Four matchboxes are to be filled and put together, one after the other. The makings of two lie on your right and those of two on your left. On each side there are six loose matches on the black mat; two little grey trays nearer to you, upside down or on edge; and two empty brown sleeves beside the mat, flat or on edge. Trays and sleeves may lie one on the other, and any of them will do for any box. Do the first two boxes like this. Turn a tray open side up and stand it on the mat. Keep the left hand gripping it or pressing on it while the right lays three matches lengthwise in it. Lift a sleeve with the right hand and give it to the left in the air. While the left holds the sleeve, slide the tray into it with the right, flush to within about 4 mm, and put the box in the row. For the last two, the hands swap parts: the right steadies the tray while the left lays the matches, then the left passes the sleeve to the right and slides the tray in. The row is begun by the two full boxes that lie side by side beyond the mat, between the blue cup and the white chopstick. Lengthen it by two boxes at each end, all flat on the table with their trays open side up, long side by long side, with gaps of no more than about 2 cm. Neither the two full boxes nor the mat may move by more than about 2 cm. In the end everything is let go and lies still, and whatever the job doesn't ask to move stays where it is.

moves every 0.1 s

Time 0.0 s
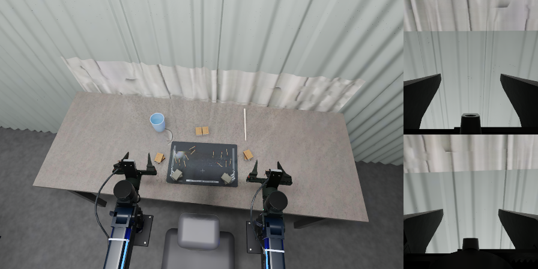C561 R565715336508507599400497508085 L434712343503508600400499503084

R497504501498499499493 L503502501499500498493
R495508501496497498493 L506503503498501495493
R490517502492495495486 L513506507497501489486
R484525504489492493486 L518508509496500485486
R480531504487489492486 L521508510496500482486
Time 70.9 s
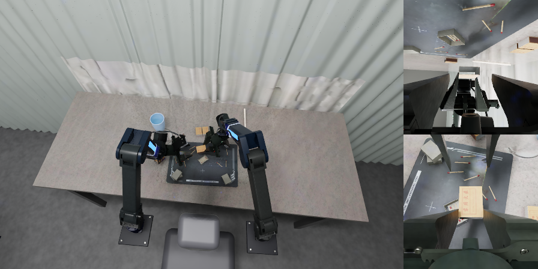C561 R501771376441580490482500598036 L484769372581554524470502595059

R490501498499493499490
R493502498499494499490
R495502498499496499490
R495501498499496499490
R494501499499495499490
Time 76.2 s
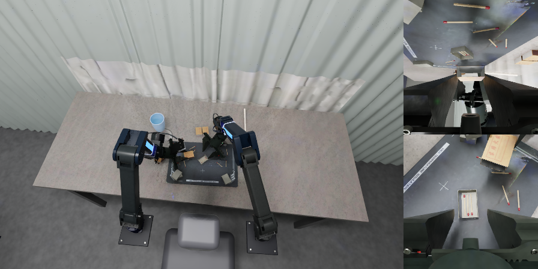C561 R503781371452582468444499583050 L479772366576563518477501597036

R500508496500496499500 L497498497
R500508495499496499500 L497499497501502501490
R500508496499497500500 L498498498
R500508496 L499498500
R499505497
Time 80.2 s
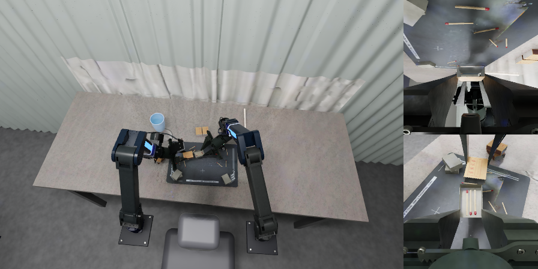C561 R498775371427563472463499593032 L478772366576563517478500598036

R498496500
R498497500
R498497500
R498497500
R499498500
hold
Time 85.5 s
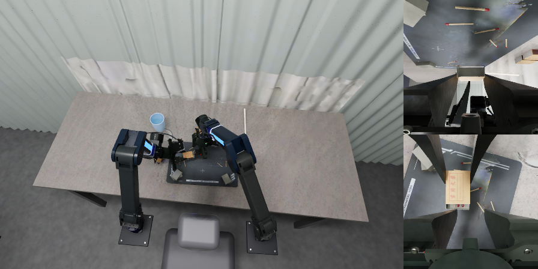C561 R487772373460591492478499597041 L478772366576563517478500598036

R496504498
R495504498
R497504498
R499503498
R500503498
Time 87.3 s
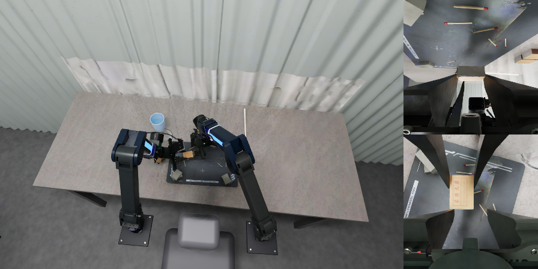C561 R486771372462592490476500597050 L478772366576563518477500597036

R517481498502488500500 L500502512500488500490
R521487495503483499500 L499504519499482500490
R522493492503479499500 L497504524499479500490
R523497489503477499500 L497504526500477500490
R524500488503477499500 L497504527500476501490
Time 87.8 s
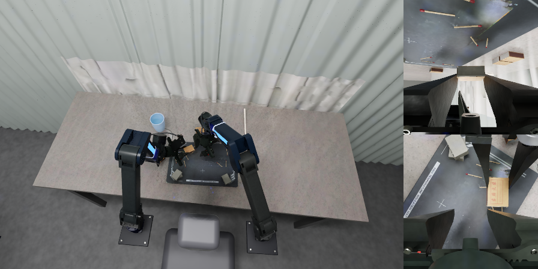C561 R494767368466592482450498587050 L479773375569562538453500588036

R525501488503477498500 L497505527500475501490
R525502488503476498500 L495505527500475500490
R525503488503476498500 L495505527500475500490
R525504488504477498500 L495504528500475500490
R524504489504477498500 L495504528500475500490
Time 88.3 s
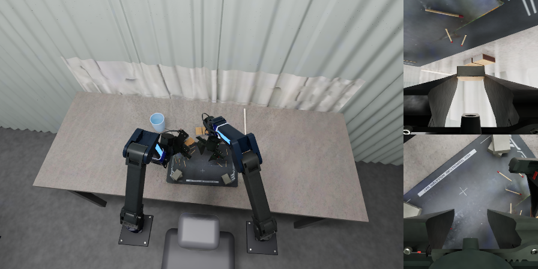C561 R503769361475593474423497564050 L480775386552562559425500566036

R523504490504477499500 L494504527501475500490
R524505489503476499500 L494505526501475500490
R524506489503476498500 L494505526501475500490
R523506489503476498500 L494506525500475500490
R523506489504477499500 L493507524500475500490
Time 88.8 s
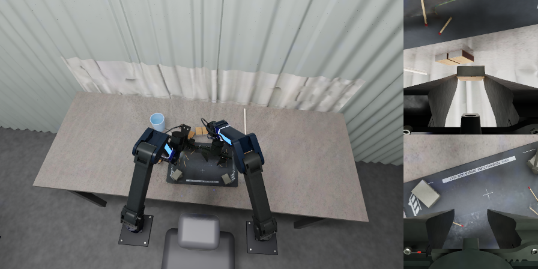C561 R512772354486594470405497532050 L481777398530561574407500537036

R523507490504477499500 L493510522500474500490
R522507492504477499500 L493511521500474501490
R522508492504477499500 L493513518500475501490
R522508492504476499500 L493514517500475501490
R521509493504476499500 L493516511499479501490
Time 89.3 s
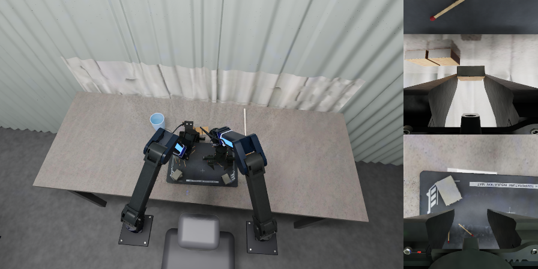C561 R520776348497595470400497501050 L482782407506560579400501507036

R520510493504477499500 L494516507499483501490
R518511493503478500500 L494515503500489501490
R515510495503480500500 L494513501500493502490
R511508498503484500500 L494509500501496502490
R508507500503488500500 L495505501501496502490
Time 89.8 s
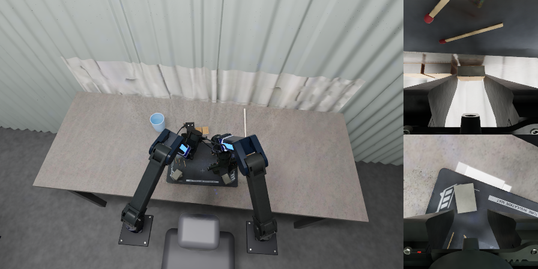C561 R528781343507596474405499469050 L483788408496562579400501494036

R505506501503491500500 L495503501501497501490
R505506501502492500500 L495502501501497501490
R504506500502493499500 L494502501501497502490
R504505500501494499500 L494502501501497502490
R504506500501495500500 L494502500501497502490
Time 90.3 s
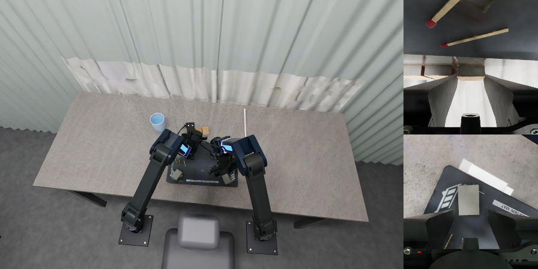C561 R529784343510597476408500460050 L483789409496561579400501494036

R504506501501496500500 L494502500501497501490
R503504501 L494502500
R503502501 L494502500
R502500500 L494502499
R502500500 L495502499
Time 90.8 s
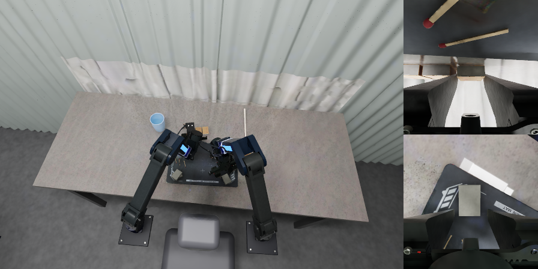C561 R529786343510597477409500458050 L483789409494560580400501492036

R502500500 L497502499
R502500501 L498502499
R502499501 L498502499
L498501499
hold
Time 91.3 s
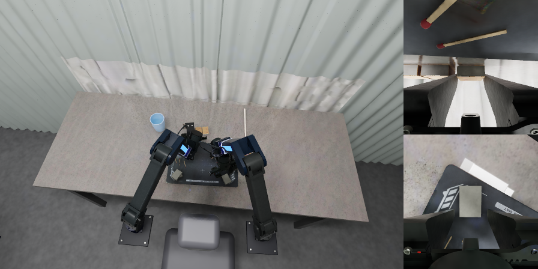C561 R529786343511597477410500457050 L482789409494560580400501491036

hold
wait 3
R500504500 L500501499499501501514
R500508500 L500501499499501501507
R500511499499501500500
R501511498 L503495504
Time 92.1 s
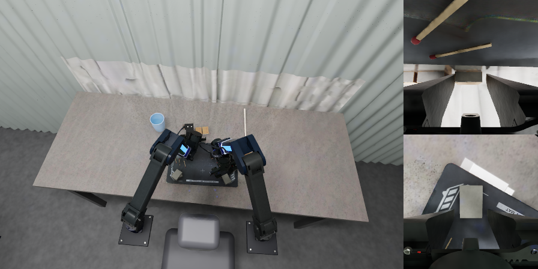C561 R529788343511597477410500457050 L481790407492562578400499491043

R500507499 L504492504
R499503500 L504491503
R499502500 L505487502
L505486501
L505489500
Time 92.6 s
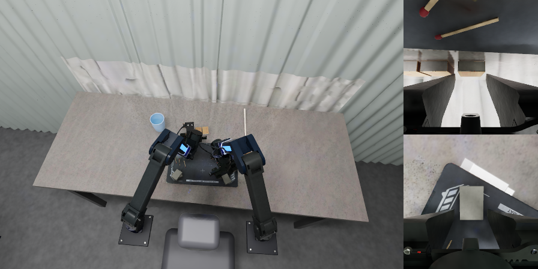C561 R530789342511597477410500457050 L482787408493561579400500492043

L504491499
L503491499
L503489500
L502491500
L502493500
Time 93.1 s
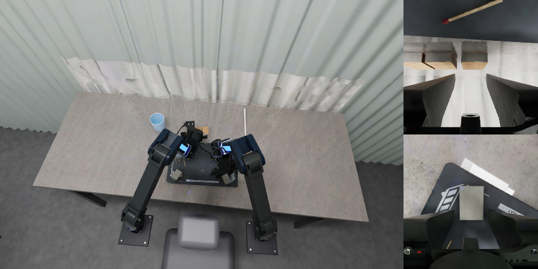C561 R530789343511597477410500457050 L483784408494561579400500492043

L501493499
L501494500
L501495501
L501497501
L501497501
L501497501
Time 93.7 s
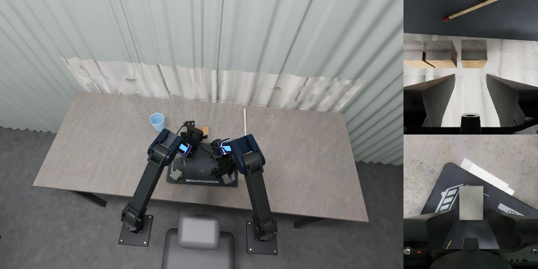C561 R530789343511597477410500457050 L483783407493561579400499492043

L501497501
L501497501
hold
hold
hold
hold
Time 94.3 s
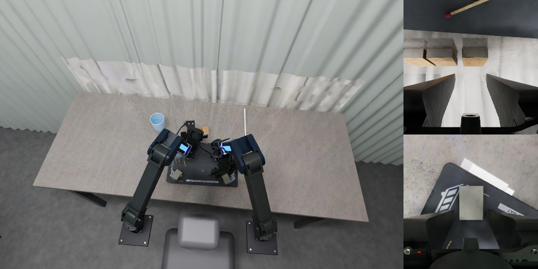C561 R530789343511597477409500458050 L483782408493561579400500492043

R500500500500500500493 L501498498499500497514
R500500500500500500493 L502496495499500495514
R500500500500500500486 L503493490497501489508
R500499500500500500486 L504490486496501485500
R500499500500500500486 L505486484495502481500
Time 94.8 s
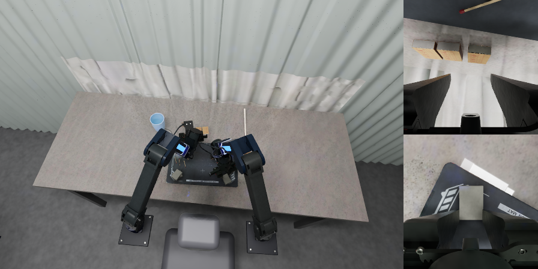C561 R530789343511597477409500458033 L484778403502564577401513492056

R500499500500500500486 L505486483495502480500
R500495500500500500486 L506486482494502479500
R500491500500500500493 L506485482494502479500
R500484500502503501493 L507485482495502478500
R499480500503505503493 L507485482495502479500
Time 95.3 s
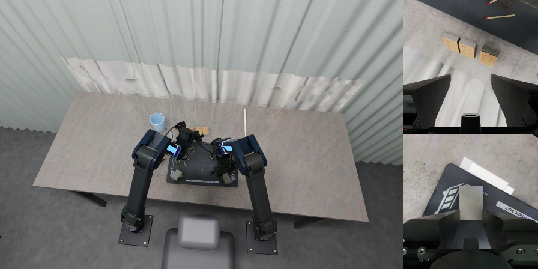C561 R529785343509597478409500459031 L486771395525567570410542491056

R498481501504510506490 L507484482495502479500
R497484502506514509490 L507482483495502479500
R495487505507516511490 L507483483495502478500
R492488508508517512490 L507483482495502478500
R490488508507516513490 L507482482495502479500
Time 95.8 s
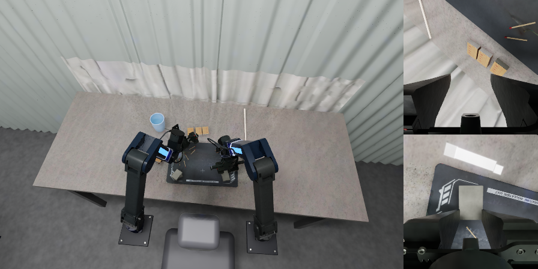C561 R528778344491599488403488480031 L488763386547562563428568487056

R490488509507516513490 L506481482495502479500
R490488510507516514490 L506481482496503479500
R490488511507516515490 L507481482496503479500
R490487511506516516490 L507480482496503479500
R489487512506515516490 L506479483496502479500
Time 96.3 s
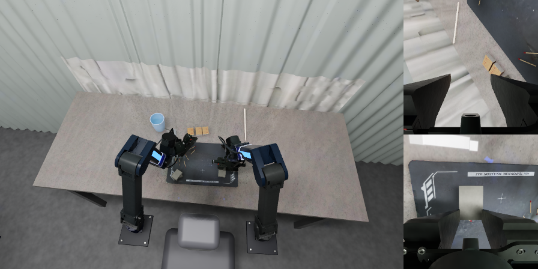C561 R524773348468595503405468504031 L489756378566550557452586480056

R488487512505515516490 L506480482495502479500
R488486513505514517490 L506479482495502479500
R488486513505513518490 L506479482496503478500
R488486514504513518490 L506478482496503478500
R488485514504512519490 L506479482496503480500
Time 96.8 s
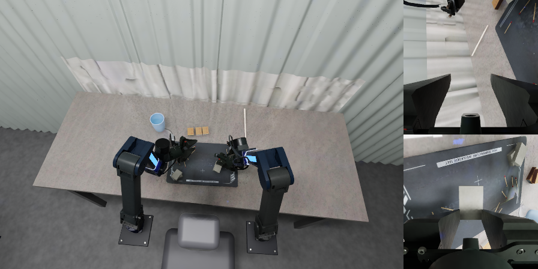C561 R519768353446582517420443521031 L492747369580531551481594472056

R488484514504511520490 L504481483496502481500
R487483515504510521490 L503486487498502486500
R486482515503508521490 L502489491499502490500
R486482515502507521490 L501493495500501494500
R487482515502506522490 L501497496
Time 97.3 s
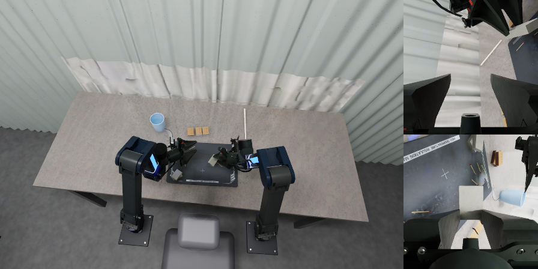C561 R514762358428563528444423530031 L492742366585519549497595468056

R486481515502504522490 L500499497
R486481515502503522490 L500500498
R485479515502501522490 L500500497
R485478515501499523490 L500500498
R484476516501496522490
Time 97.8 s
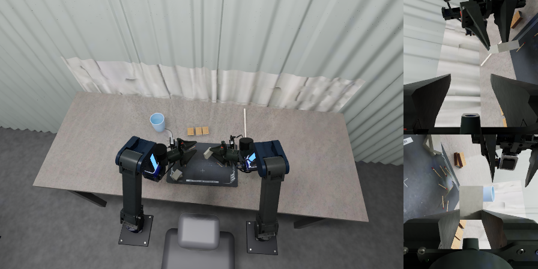C561 R507754365411532532478408532031 L492742365585518549498595468056

R486477515501495520490
R490482510502496514490
R492486508501496511490
R492487507501495509490
R492488506501495508490
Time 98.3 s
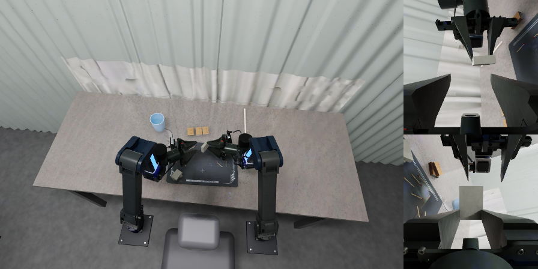C561 R504749370405515527494406532031 L493742365585518549498595468056

R493490504502495506490
R493491503502496505490
R495493501502497504490
R495494501502497503490
R494494502502496504490
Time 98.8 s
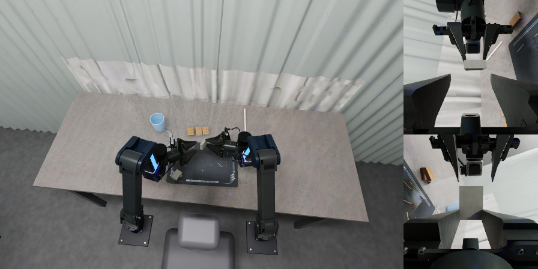C561 R502746373403507521500405532031 L493742365585518549498595469056

R494493503502496504490
R496495500501497503490
R497496499
R498498498
R498498498
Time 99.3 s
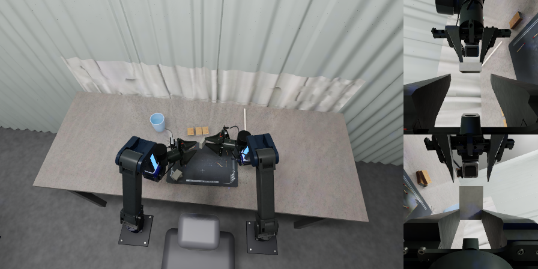C561 R501745374402504519503406533031 L493742365585518549498595469056

R498499499
R498499499
hold
hold
hold
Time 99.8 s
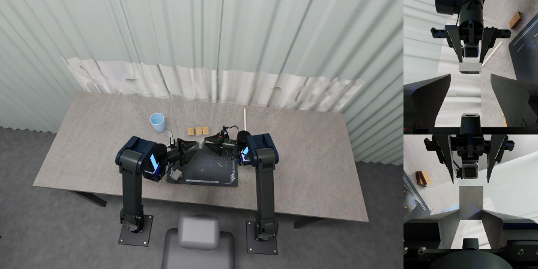C561 R500744373402503519503405532031 L493742365585518549498595469056

hold
L502500501500500501495
L505501503500500501495
L507501505499500500495
L508501506499500500495
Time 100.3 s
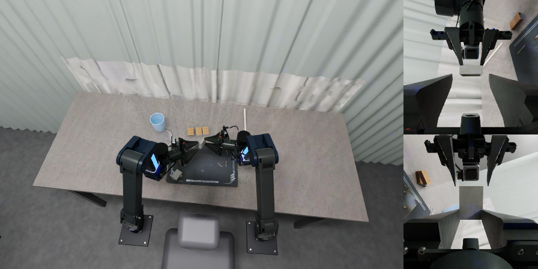C561 R500744373402503518503405531031 L494742366586518548497595469050

L507503505499500500495
L505503504498500501495
L505502504498499501495
L506501505499499500495
L505501504500499500495
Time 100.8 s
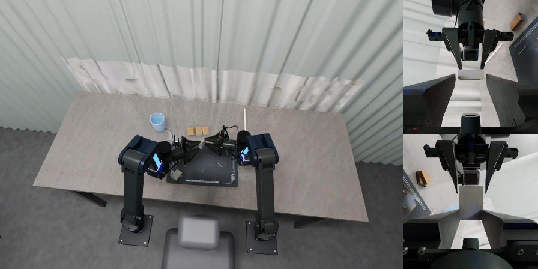C561 R500744373402503518503405531031 L497743367586519547497595468042

L502501503499499500495
L501500502499499500495
L500500501499500500495
L500500501499500500495
L500499501500499500495
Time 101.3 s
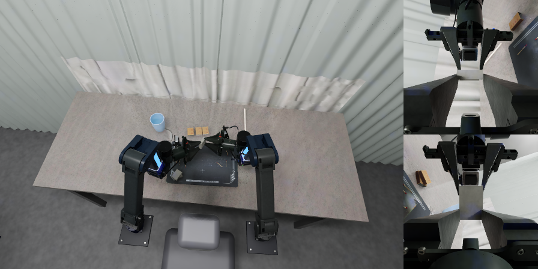C561 R500744373402503518503405531031 L497743368586520547496595468034

L500499502500499500495
L500499501500500500495
L500500500500500500495
L500500500500500500495
R504499499501500500514 L500499500500500500490
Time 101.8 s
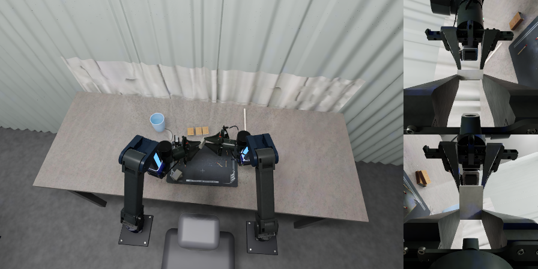C561 R500744373402503518503405531033 L497743368586520548496595468032

R508499498500500500512
R516501497500502498508 L500501500
R523501497499505496500 L500502500501500500490
R526507497498508492500 L502506500504502503490
R525512497498511488500 L503508500508504506490
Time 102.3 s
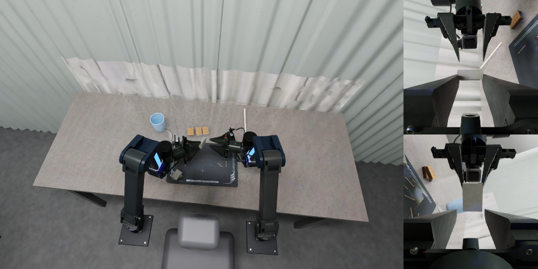C561 R508745371404510524498405532042 L498744368586520548495595470032

R522519497497512484500 L504513499512507510490
R520522497497512482500 L504517498515509512490
R518524496497509480500 L505518498516510513490
R518524496497507478500 L504518498517510513490
R517524495497505477500 L504518498517509513490
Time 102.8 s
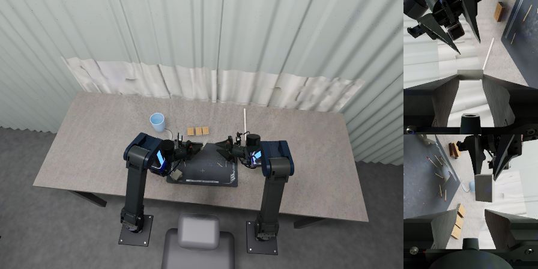C561 R516753370413535536479410537042 L500750368587524542478597492032

R516525494496503477500 L504519497516509513490
R514524494496500478500 L505519498516510513490
R513522495496499478500 L505519497516510513490
R513520495496497478500 L504519497517510513490
R513520495495496478500 L504519497517510513490
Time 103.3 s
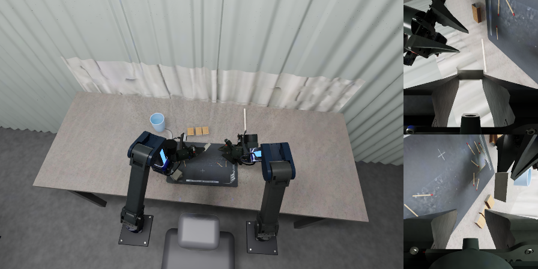C561 R522764367432566531448426543042 L501759368588531537459588523032

R512520494495494478500 L505518497517510513490
R512520493494493478500 L505518497516510513490
R512520493493492479500 L504519498516510513490
R512519493493491479500 L503520498516509513490
R512518492493490480500 L503520498516509513490
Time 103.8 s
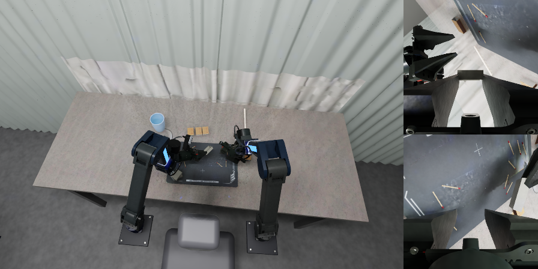C561 R526772366453587517422450539042 L503767368586538533450570551032

R511518492492489481500 L503520498516509513490
R511518493492488481500 L503520499517509513490
R511517492492488482500 L503520498516509513490
R511516492491487482500 L503519498516510513490
R511515492491487483500 L503519498516510513490
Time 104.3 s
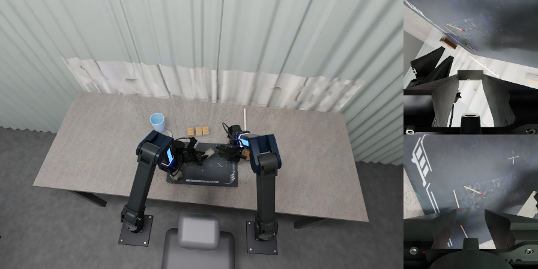C561 R528780364476597499406476525042 L505774368583545532448544573031

R510515492490486484500 L502520498516509514490
R510514492490486484500 L502520498516509514490
R509514492491488486500 L502520498516509513490
R508513493492490488500 L502520498515509512490
R507508495494494492500 L501513498510506508490
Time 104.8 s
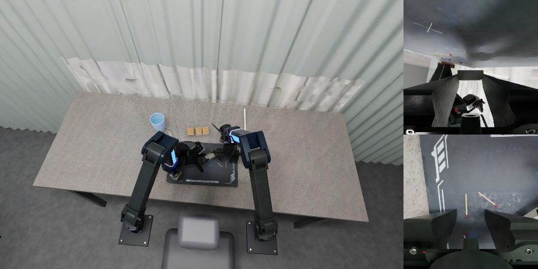C561 R530786363494599486401495509042 L506782368579552534452517586031

R506504495496497495500 L500510499508505507490
R505503496498499497500 L500511499507505506490
R504503497498500497500 L500513497507505506490
R504502498 L500512497504503504490
R504500497 L501510498503502502490
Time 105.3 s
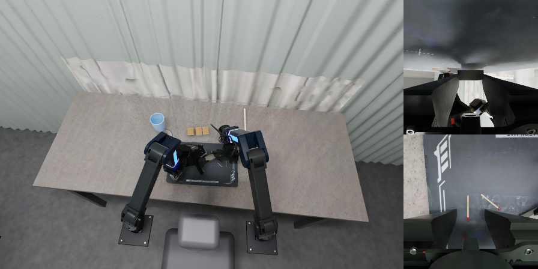C561 R531788363497598483400498506042 L506786368576555535457503590031

R504500497 L501508499
R504500497 L500507498
R504499497 L500506498
R503499498 L500504498
R502500499 L500503498
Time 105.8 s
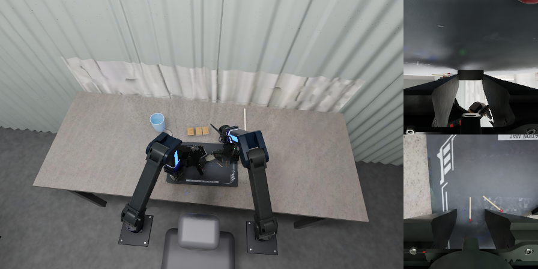C561 R531788362499598482400500505042 L506789368576555535457501590031

L500502498
L500502498
L500502498
L500502498
L500502498
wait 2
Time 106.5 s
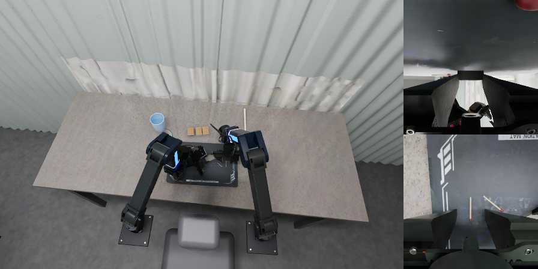C561 R532788362499598482400500506042 L506789368576554535457501590031

hold
hold
R500500500500500500493
R500500500500500500493
R500500500500500500486
R500500500500500500486
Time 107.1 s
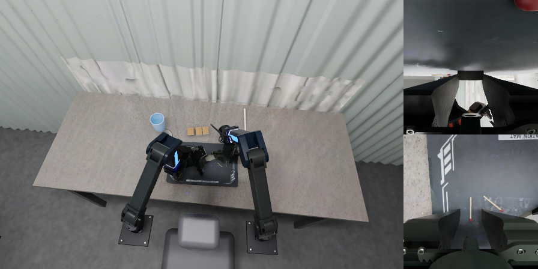C561 R532788362499598482400500506032 L506789368576554535457501591031

R500500500500500500486
R500500500500500500486
R500500500500500500490
R500500500500500500495
hold
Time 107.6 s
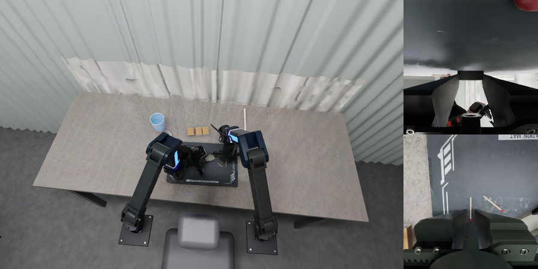C561 R532788362499598482400500506012 L506789368576554535458501591031

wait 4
R500502500
R500504500
R500505501
R500506502
R500504502
R500502502
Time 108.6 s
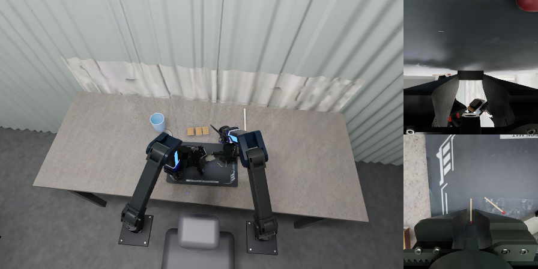C561 R532790362499598481400500506011 L506789368576554535458501591031

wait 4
R500501501501500500495
R500501501501500500495 L500501500
R498499501501499501494
R497497501
R495490501500502502500
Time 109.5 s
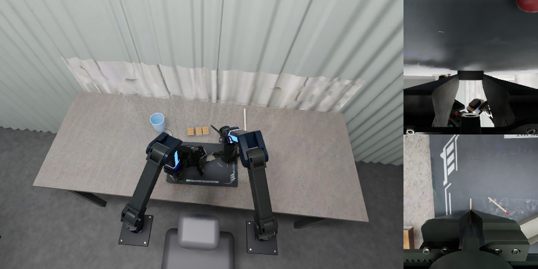C561 R533790362500598481400502506001 L506789368576554535458501591031

R493484501499504503500
R491481499497510503500
R490482498496515503500
R487486497495519503500
R485488499494521503500
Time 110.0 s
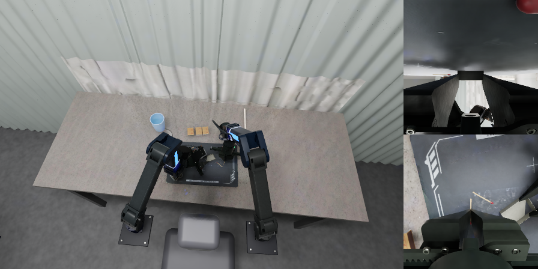C561 R528784364491598480403497525001 L506789368576554535458501591031

R483491499494522503500
R482494498493522503500
R482495496493521503500
R481495497493521503500
R481496498493522503500
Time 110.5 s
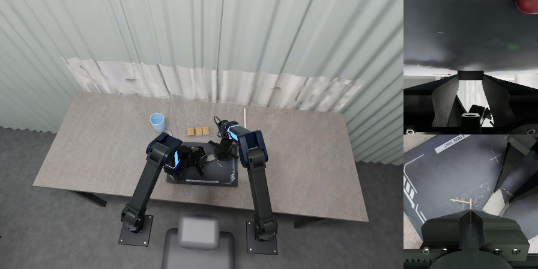C561 R520782365479595478417494556001 L506789368576554535458501591031

R481497499493522503500
R482497500493522502500
R481497501494522502500
R481499501494522503500
R482501500494521503500
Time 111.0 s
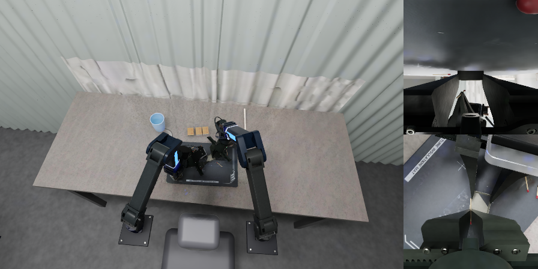C561 R512782367467592481441496580001 L506789368576554535458501591031

R487504500494519503500
R490506500494517502500
R494504498495511501500
R498505498497506500500
R500506497497503500500
